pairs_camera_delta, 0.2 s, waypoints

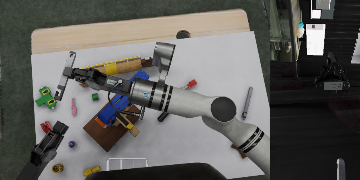R -140 -36 648, -96 -26 7, 1 23 97, 10. L -156 81 627, 52 -83 19, -1 -22 -97, 26. Camera 1018, 0 -19 -98

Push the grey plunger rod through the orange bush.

R: position x=+0 y=+0 z=-1 rotation rx=+0.1 ry=+0.2 rz=+0.0 grip=-10 | L: position x=-4 y=+0 z=-4 rotation rx=-0.4 ry=-0.4 rz=-0.3 grip=-1
